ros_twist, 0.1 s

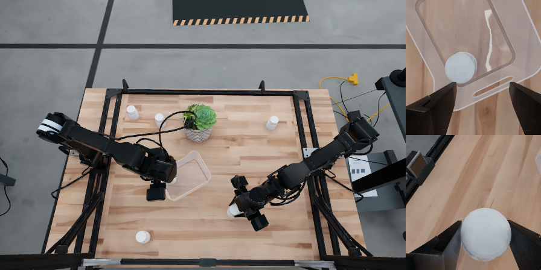R -207 -95 127, -28 62 -73, 92 40 0, 37. L -95 167 126, 2 -24 -97, -100 -7 0, 46. Camera -339 25 1046, 42 -1 -91, 1 -100 1

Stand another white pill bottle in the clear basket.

right_twist: {linear: {x: 0.037, y: 0.051, z: 0.027}, angular: {x: -0.02, y: 0.01, z: 0.06}}
right_gripper: {position: 0.026}
left_twist: {linear: {x: -0.052, y: 0.025, z: 0.013}, angular: {x: 0.05, y: -0.01, z: -0.12}}
left_gripper: {position: 0.046}
